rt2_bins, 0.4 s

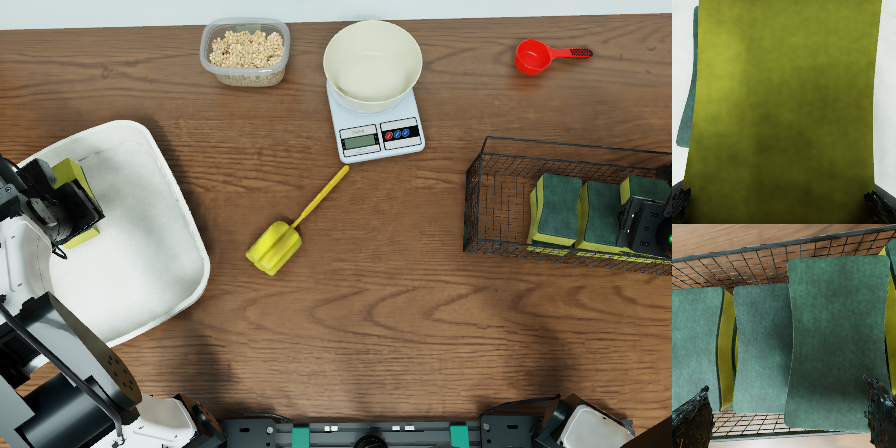R 295 -379 156, 57 -2 -82, -17 -98 -9, 67. L 335 459 115, 46 14 -88, 53 -84 14, 56. Camera 17 26 915, 34 3 -94, -1 -100 -4

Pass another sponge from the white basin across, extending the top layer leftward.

0 142 210 136 224 147 132 5 126 43 157 49 82 132 110
